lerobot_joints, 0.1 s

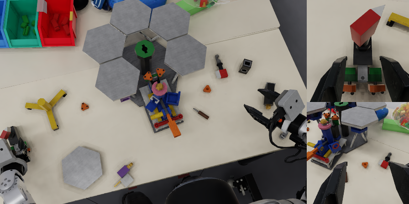R joints 0 -56 -50 -31 50 67 45, 264 -227 206, 78 51 -37, 55 -84 0, 52. L joints -24 71 -20 42 -70 14 -19, 327 427 47, 82 16 -55, 20 -98 1, 42. Camera 83 70 929, 30 -7 -95, -22 -98 0
{"right_j1.pos": -0.4, "right_j2.pos": -56.3, "right_j3.pos": -50.5, "right_j4.pos": -31.4, "right_j5.pos": 49.9, "right_j6.pos": 66.7, "right_j7.pos": 45.4, "right_grip.pos": 63, "left_j1.pos": -23.6, "left_j2.pos": 71.3, "left_j3.pos": -19.9, "left_j4.pos": 41.9, "left_j5.pos": -70.0, "left_j6.pos": 14.4, "left_j7.pos": -19.0, "left_grip.pos": 51}

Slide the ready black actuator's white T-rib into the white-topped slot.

{"right_j1.pos": -0.4, "right_j2.pos": -56.3, "right_j3.pos": -50.5, "right_j4.pos": -31.4, "right_j5.pos": 49.9, "right_j6.pos": 66.7, "right_j7.pos": 45.4, "right_grip.pos": 62, "left_j1.pos": -27.9, "left_j2.pos": 68.3, "left_j3.pos": -22.3, "left_j4.pos": 47.8, "left_j5.pos": -66.3, "left_j6.pos": 13.2, "left_j7.pos": -21.5, "left_grip.pos": 49}
